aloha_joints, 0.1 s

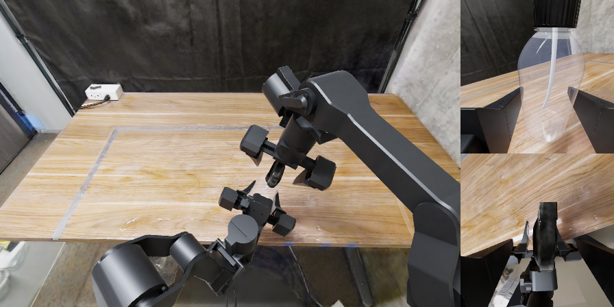R joints 26 110 117 -82 0 52, 367 -72 208, 23 11 -97, -42 -88 -21, 86. L joints -46 120 43 76 -25 11, 392 -56 105, 93 -37 -1, -37 -91 -20, 56. Camera 29 28 621, 69 1 -72, 1 -100 0
[-0.809, 2.091, 0.756, 1.328, -0.428, 0.197, 0.65, 0.451, 1.925, 2.045, -1.431, -0.001, 0.912, 1.00]

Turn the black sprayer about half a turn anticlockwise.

[-0.809, 2.091, 0.756, 1.328, -0.428, 0.197, 0.16, 0.450, 1.927, 2.030, -1.423, -0.004, 0.911, 1.00]
